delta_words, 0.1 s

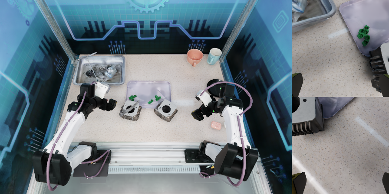R 285 814 403, -41 82 39, 70 1 71, 92. L -228 798 454, 29 74 61, 90 0 -43, 92. Camera 960, -1 86 50, 100 1 0

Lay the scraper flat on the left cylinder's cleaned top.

R right 0 open 1 L left 6 up 17 near 1 tipaway 1 cw 1 tipright 1 open 1
